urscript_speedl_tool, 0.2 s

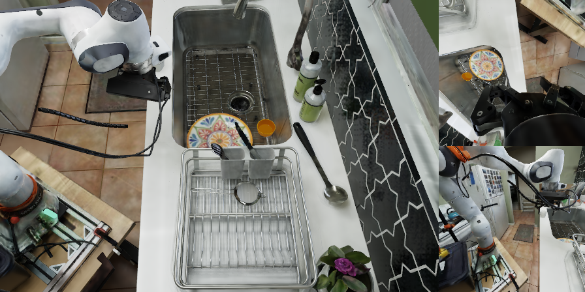R -217 816 656, -4 99 12, -99 -6 16, 89. Camera 965, 0 86 51, 100 0 0

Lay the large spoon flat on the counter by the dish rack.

speedl(in_tool([0.056, -0.127, -0.098, 0.00, 0.05, -0.63]), a=5)
rq_move(0)
